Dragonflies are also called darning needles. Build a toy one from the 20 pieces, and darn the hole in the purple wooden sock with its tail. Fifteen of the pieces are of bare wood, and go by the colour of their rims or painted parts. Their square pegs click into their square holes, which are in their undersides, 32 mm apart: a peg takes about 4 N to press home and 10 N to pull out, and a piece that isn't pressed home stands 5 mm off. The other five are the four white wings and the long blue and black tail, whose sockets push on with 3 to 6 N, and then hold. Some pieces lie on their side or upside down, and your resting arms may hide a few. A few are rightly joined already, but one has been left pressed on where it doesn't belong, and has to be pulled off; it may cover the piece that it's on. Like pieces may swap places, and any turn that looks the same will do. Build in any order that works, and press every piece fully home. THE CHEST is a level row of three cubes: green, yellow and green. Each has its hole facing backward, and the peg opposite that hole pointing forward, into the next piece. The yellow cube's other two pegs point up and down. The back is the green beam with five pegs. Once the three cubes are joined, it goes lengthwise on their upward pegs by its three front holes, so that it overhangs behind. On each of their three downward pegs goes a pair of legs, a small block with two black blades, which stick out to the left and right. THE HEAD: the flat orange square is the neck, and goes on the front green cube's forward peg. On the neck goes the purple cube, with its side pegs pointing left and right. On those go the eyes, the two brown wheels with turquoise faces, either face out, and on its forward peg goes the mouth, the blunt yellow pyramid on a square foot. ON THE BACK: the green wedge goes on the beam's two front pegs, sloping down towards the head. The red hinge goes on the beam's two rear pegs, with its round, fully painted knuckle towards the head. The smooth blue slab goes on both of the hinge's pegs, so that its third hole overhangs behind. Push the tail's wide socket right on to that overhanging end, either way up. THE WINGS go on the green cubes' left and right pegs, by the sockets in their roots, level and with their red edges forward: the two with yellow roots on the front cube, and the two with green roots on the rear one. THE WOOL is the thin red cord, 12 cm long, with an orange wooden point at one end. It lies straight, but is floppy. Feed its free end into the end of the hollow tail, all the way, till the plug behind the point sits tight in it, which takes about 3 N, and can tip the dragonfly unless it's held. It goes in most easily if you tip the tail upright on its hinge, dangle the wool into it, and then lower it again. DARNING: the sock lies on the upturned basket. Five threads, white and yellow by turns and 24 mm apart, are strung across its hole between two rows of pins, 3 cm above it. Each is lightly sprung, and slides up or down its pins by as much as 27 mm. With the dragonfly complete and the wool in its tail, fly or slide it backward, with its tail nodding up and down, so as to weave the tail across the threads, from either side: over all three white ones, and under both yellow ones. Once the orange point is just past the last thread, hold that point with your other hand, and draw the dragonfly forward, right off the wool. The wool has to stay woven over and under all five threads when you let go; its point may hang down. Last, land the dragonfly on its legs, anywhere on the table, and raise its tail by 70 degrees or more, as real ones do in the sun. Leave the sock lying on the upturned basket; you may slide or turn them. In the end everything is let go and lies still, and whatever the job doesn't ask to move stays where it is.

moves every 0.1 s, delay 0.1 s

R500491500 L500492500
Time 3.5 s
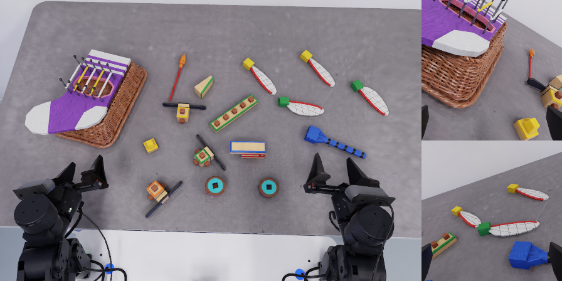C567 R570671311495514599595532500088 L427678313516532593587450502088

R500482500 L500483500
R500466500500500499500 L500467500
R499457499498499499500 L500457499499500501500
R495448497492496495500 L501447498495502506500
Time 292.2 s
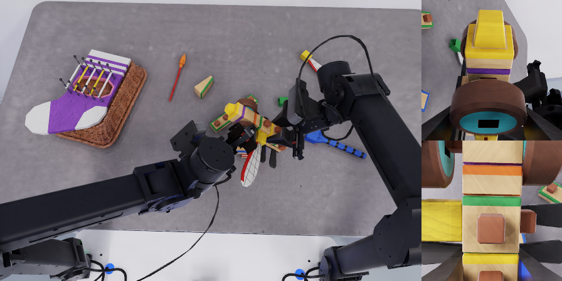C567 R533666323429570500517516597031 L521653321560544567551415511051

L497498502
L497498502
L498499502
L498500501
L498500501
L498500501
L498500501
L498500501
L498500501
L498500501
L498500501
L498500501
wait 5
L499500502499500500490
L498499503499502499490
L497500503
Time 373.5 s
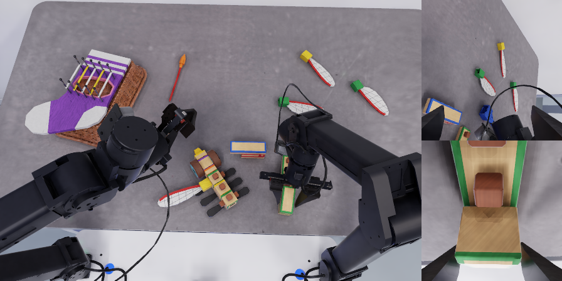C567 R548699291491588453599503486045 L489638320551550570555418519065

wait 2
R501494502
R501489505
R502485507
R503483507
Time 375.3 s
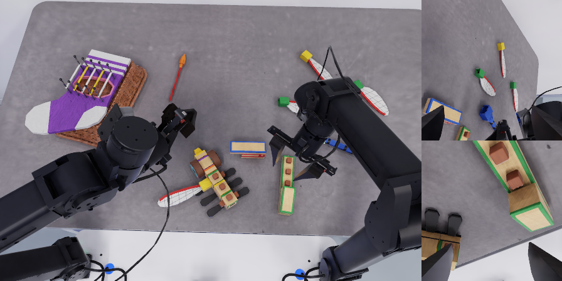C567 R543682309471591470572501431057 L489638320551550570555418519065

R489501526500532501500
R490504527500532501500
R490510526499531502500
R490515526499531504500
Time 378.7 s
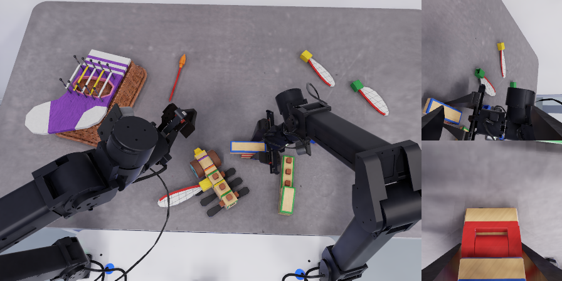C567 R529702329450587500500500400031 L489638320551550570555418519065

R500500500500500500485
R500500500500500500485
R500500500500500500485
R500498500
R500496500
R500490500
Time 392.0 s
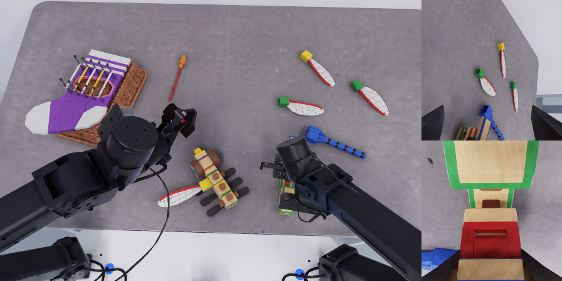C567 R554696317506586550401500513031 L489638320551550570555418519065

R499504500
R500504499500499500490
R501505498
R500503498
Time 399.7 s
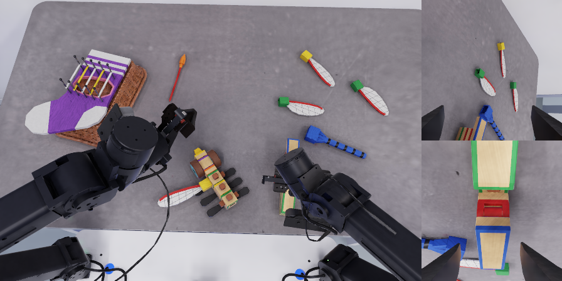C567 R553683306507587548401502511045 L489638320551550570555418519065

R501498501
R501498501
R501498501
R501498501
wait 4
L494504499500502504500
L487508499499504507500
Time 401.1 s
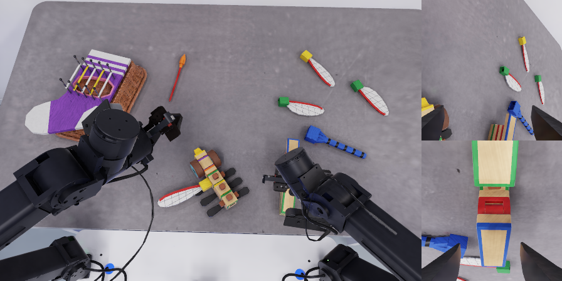C567 R553683306508587548401502511045 L477645320547562562573432512065

L455530491497519529500
L455530491497520529500
L455529491497521529500
L455528491497521529500
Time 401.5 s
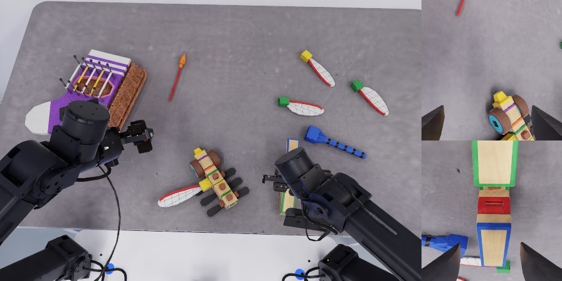C567 R553683306508587548401502511045 L457657318532581550594467494065

L460525492497519525500
L466521493497516522500
L474516495498513517500
L479513496499511514500
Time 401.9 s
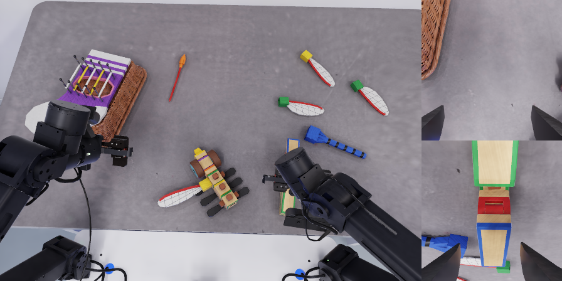C567 R553683306508587548401502511045 L445665316518589543597491477065

L486509498499508509500
L490505498499505506500
L496503499500503503500
L499502499
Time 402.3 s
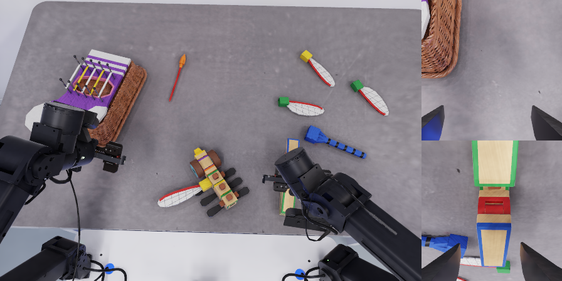C567 R553683306508587548401502511045 L442667315514590541596498472065

hold
hold
hold
R500500500500503502500
R500499501500507504500
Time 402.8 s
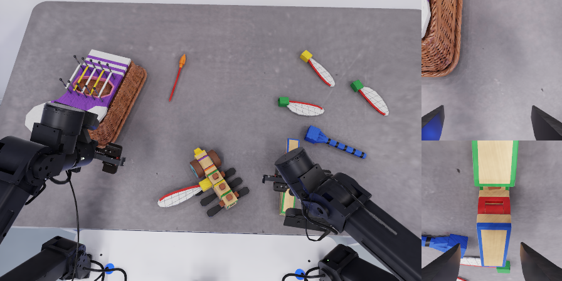C567 R553683306508587548401501514045 L442667315514590541596498472065

R500497502499514508500
R500496502498518511500
R500495502498523514500
R499495502498526516500
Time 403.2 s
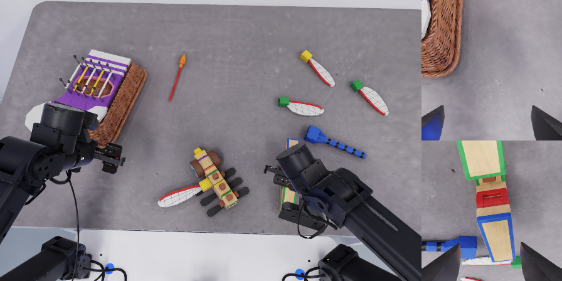C567 R554681307508588546408489537045 L442667315514590542596498472065

R499495502498527517500
R498495502498527517500
R498495502497528517500
R498495502497528517500
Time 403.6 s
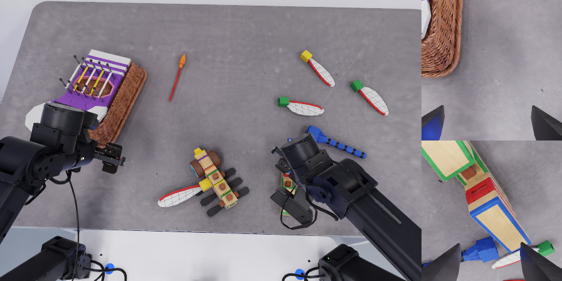C567 R554679308506590543427475563045 L442667315514590542596498472065

R498495502498528517500
R498494502498528518500
R498494502498528518500
R497494503498528518500
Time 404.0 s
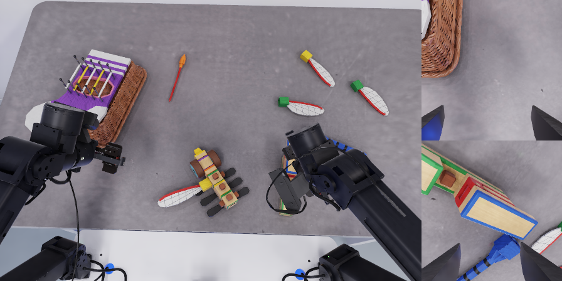C567 R555676309503591541460464584045 L442667315514590542596498472065

R497495503497528518500
R497494503498528518500
R496494503498527517500
R496494503498527517500
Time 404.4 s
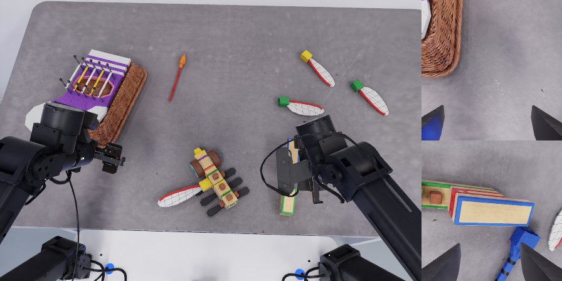C567 R554673311498592539504461592045 L442667315514590542596498472065

R497494504498528518500
R497493504498528518500
R497493504498528518500
R496493504498528518500
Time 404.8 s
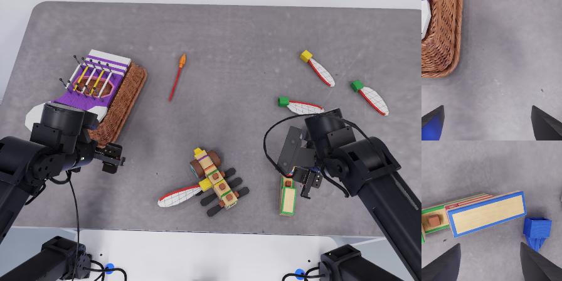C567 R554671312494592539539466586045 L442667315514590542596498472065

R496493505499528518500
R497492505499528518500
R497492506499528518500
R497491507500528518500
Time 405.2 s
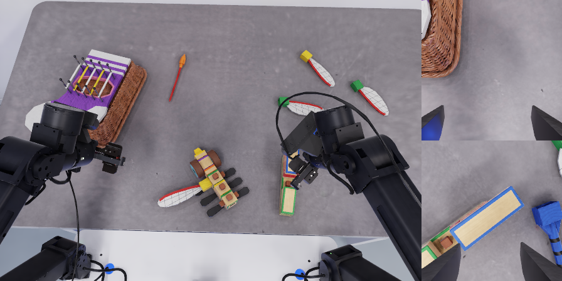C567 R554669313490591540572479566045 L442667315514590542596498472065

R497492506500525516500
R497492506500522514500
R497493506500517511500
R497494506501514509500
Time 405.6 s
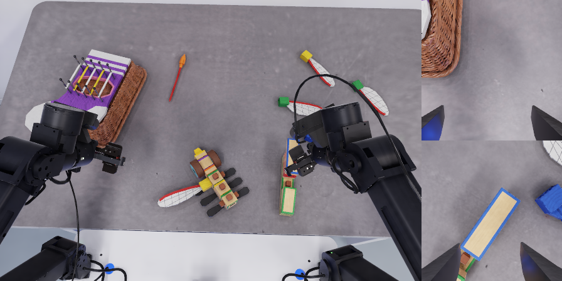C567 R554667314487590543590493542045 L442667315514590542596498472065

R497496505501509507500
R497497504501506505500
R497497504502503503500
R498497504502501502500
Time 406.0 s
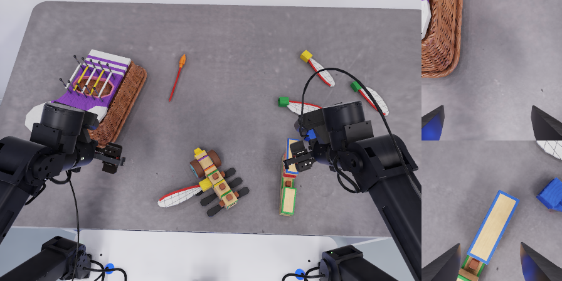C567 R554666315487589543594498533045 L442667315514590542596498472065

R498497504
R498498503
R498498503
R497498503
R497498503
R498498503
R498498503
R497498503
R497498503
R498498503
R498498503
R498498503
R497498503
R497498503
R498498503
R498499503
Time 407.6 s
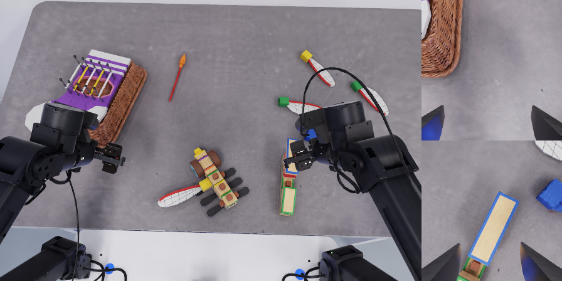C567 R554666315486589544594498533045 L442667315514590542596498472065

R498499503
R498499502
R498499502
R498499502
R498499502
R498499502
R498499502
R498499502
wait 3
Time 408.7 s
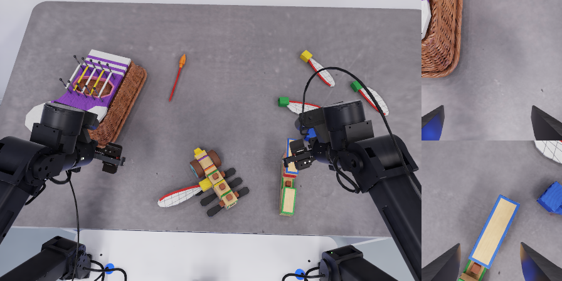C567 R553666315486588545594498533045 L442667315514590542596499471064

L505501498500503502493
L510502497501507504493
L519505496501513508500
L525506495502518510500
L532507494503523513500
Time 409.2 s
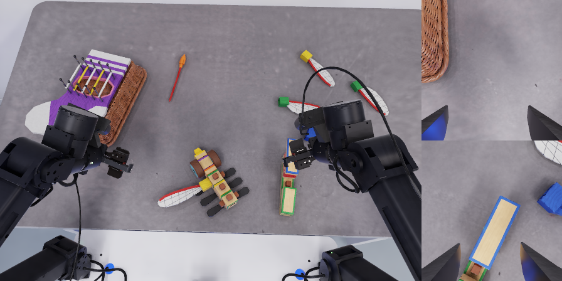C567 R553665315486588545594498533045 L449668313513590540590506457059

L535508493504525515500
L537508493504526516500
L537507493504527515500
L537506493504527515500
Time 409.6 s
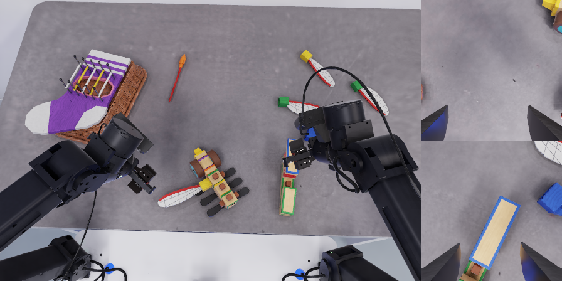C567 R553665316486588545594498533045 L465673308510591540563525427059

L538507493504527515500
L538507493504527516500
L538507493504528516500
L538507493504528515500
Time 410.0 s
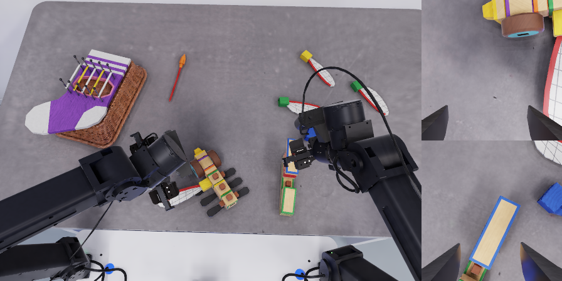C567 R553665316486588545594498533045 L480676305507591541527538411059

L538508493504528515500
L538508492504528516500
L538508492504528516500
L537508492504528516500
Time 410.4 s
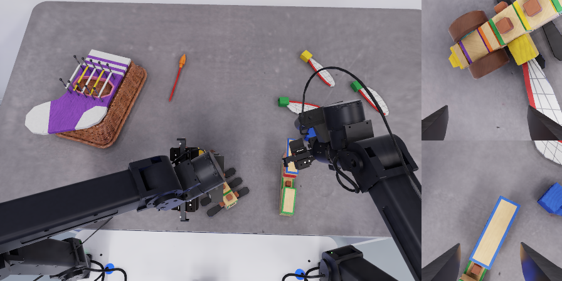C567 R553666316486588545594498533045 L493679301506590543492543410059

L537509491503528516500
L537510491503529517500
L536510491503529517500
R501496498 L536510491503529518500
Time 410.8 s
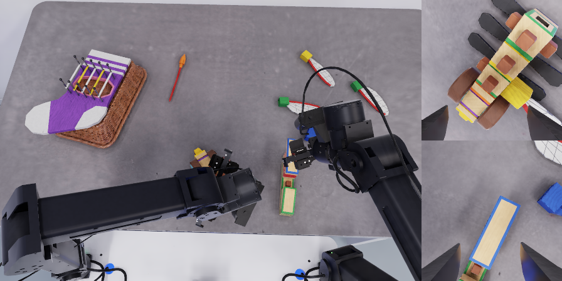C567 R553665316485588545594498533045 L510682298505589545448541425059

R501492496 L536510490503529518500
R501492495 L535511489503529518500
R501494495 L534512489503529518500
R500502498 L535512490503529518500
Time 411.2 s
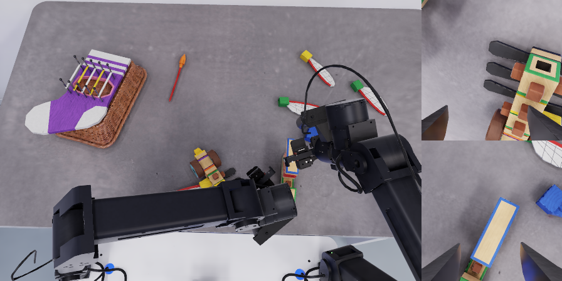C567 R553662315485588546594498534045 L523685295505588548422533448059

R500509501 L535513490503529519500
R500510503 L534513490503529519500
R500507503 L533513489503529519500
R500504502 L528512490503526518500
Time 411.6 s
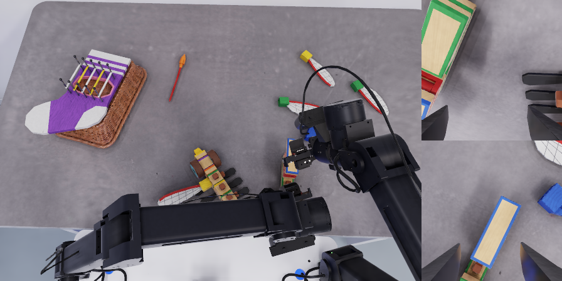C567 R553665316485588545594498534045 L540688291507586550403517485059

R500503500 L523512491503523517500
R501502499 L516511493502518514500
R501502499 L511511494501515512500
L506509496500510510500
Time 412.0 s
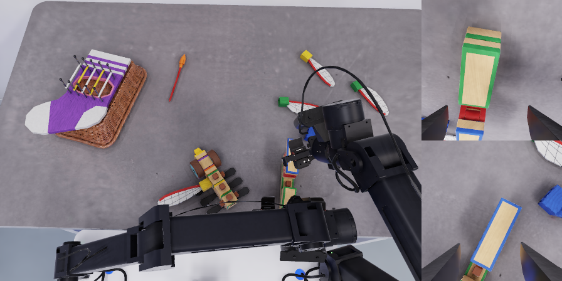C567 R553665316485588545594499534045 L547690290508586551400506505059

L503509496500507508500
L498509497500504507500
L496508497500502505500
L495507498500501504500
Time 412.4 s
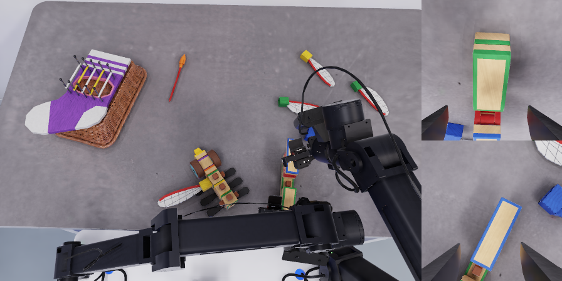C567 R553665316485588545594499534045 L549690289507586551401502510059

L496507498500501504500
L497504498
L497504498500501503500
L496506497499501503500
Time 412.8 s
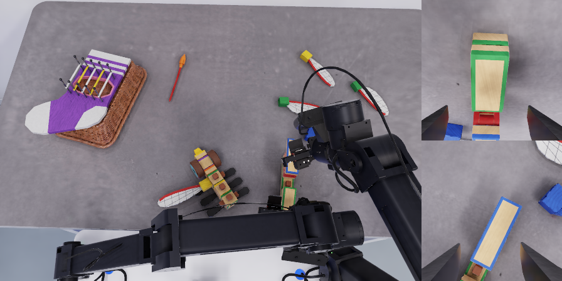C567 R553666316485588545594499534045 L549691289507585552401502510059

L496506497499501503500
L497505497499501503500
L498503498
L498503497
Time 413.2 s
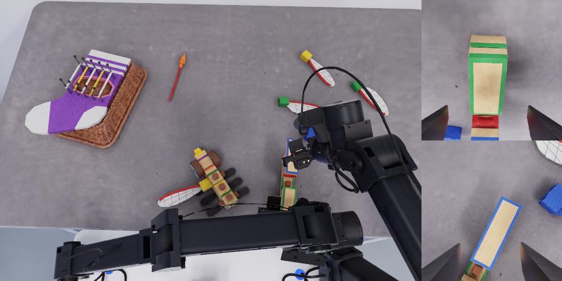C567 R553666316485588545594499534045 L549691289507585552401502510059

L496506497499501503500
L496508497499501504500
L497506497499501503500
L497505497
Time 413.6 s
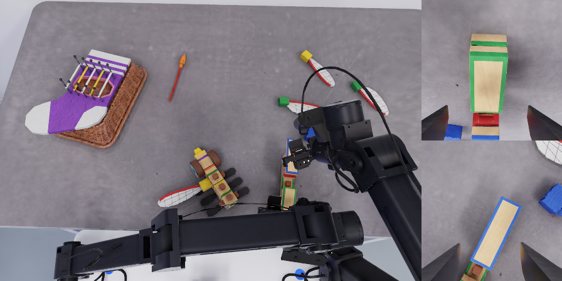C567 R553666316485588545594499534045 L549690289507585552401502510059

L496507497499501503500
L497505497
L498503498
L498502497
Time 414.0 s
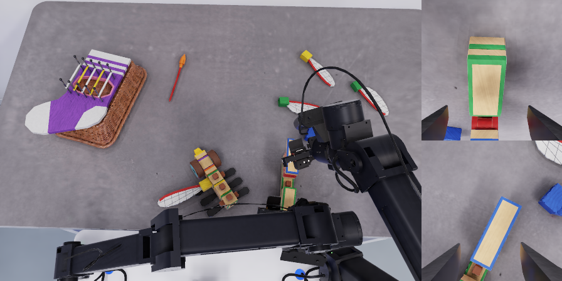C567 R553666316485588545594499534045 L548692289506585552401501511059

L498503497
L497504497
L497504497
L497504497
L497504498
L497504497
L498506499
L499508501
L501512505500502502500
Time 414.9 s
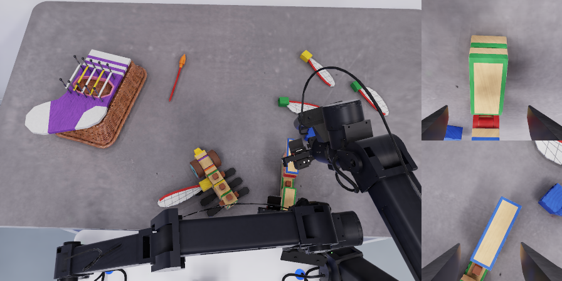C567 R553666316485588545594499534045 L549692290507585552401502511059

L501516508501503501500
L500514506
L501508504
L500507503
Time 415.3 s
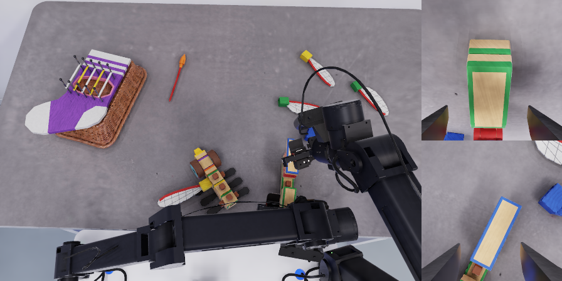C567 R553666316485588545594499534045 L550696292509585552401502513059

L498508503
L498509503
L498510503
L498511503
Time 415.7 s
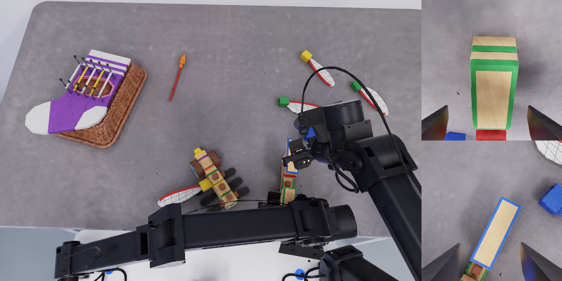C567 R553666316485588545594499534045 L550697293509585552401503513059

L498511503
L498509501
L497509499499500503500
L496509498499500504500
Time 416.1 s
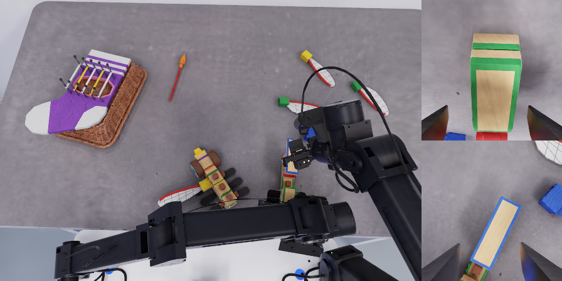C567 R553666316485588545594499534045 L551698295510584553401503513059

L496509498499500504500
L496508498499500504500
L496508498499500503500
L495508498499500503500
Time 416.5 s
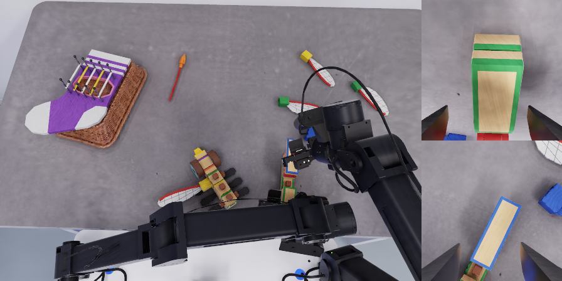C567 R553666316485588545594499534045 L551698295509585553401503513059

L496508498499500503500
L497505499
L497505499
L497505499
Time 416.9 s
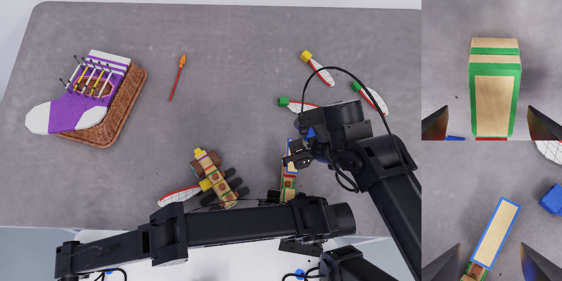C567 R553666316485588545594499534045 L550698295509585553401502513059

L497505499
L496506498
L496507498
L496506498
L497506499
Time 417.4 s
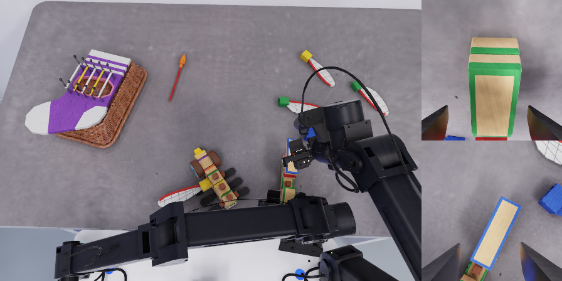C567 R553666316485588545594499534045 L550698295509585553401502513059

L497506498
L497506498
L496506498
L496506498
L496507498
L496507498
L496507498
L496506498
L496506498
L496506498
L497506498
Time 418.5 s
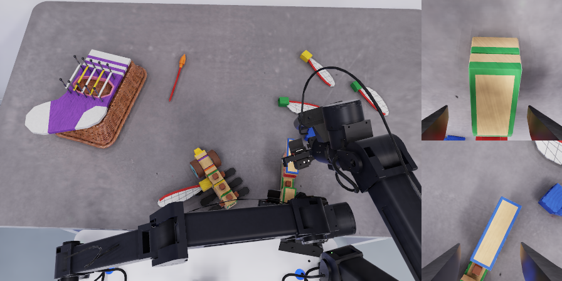C567 R553666316485588545594499534045 L550699295509585552401502513059

L497505499
L497505499
L496506498
L496506498
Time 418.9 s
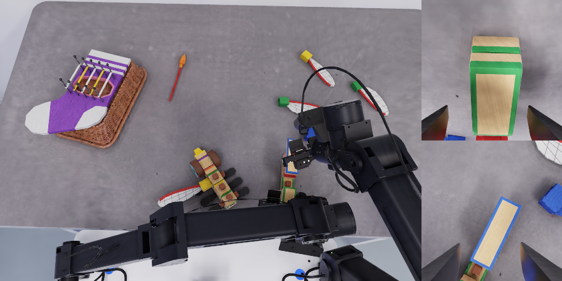C567 R553666316485588545594499534045 L550698295509585553401502513059

L496506498
L496506498
L496506498
L497506499
L498505499
L498505499
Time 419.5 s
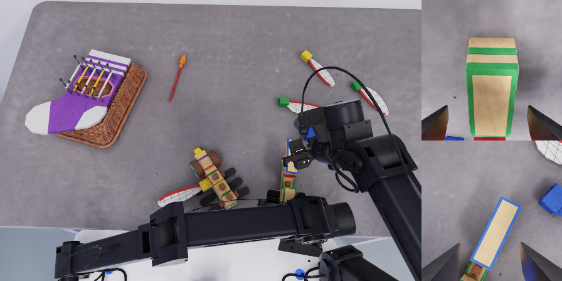C567 R553666316485588545594499534045 L550699294508585552401501513059

L498505499
L499504499
L499504499
L499504499
L499504499
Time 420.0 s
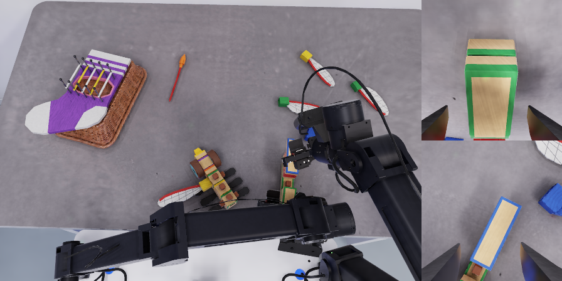C567 R553666316485588545594499534045 L550699294508585552401501513059

L499503499
L499503499
L499503499
L499503499
L499503499
L499503499
L499502500
L500501500
L500504501
L500507503
L500510505
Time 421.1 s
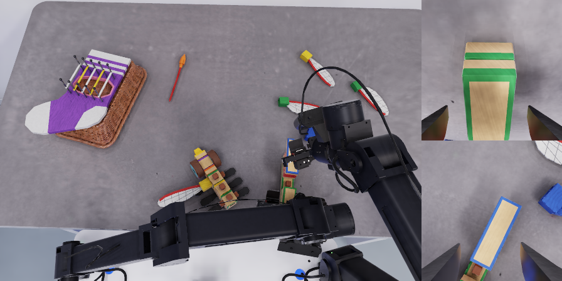C567 R553666316485588545594499534045 L549700295507585552401500513059

L501511506500501500500
L501508504
L501504502
L501501500500501500460
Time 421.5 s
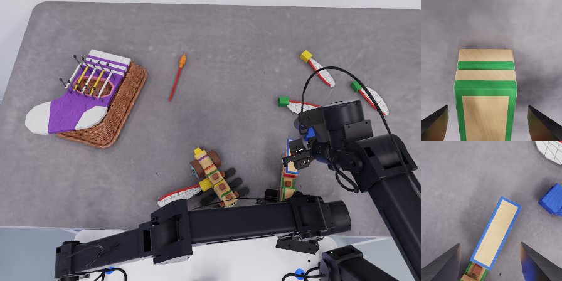C567 R553666316485588545594499534045 L549703296507585552401500513059

L501500500500501500460
L501500500500500500472
L501500500500500500486
L500500500500500500486
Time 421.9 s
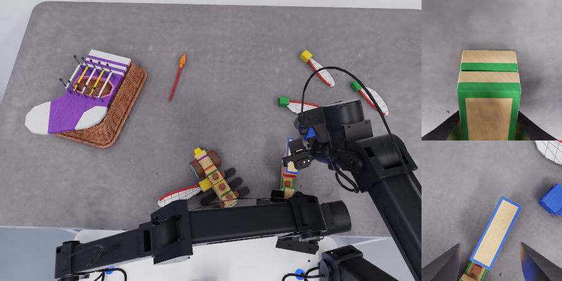C567 R553666316485588545594499534045 L549703296507585552401500513031

L500500500500500500486
L500498500
L500496500
L500490500
L500484501
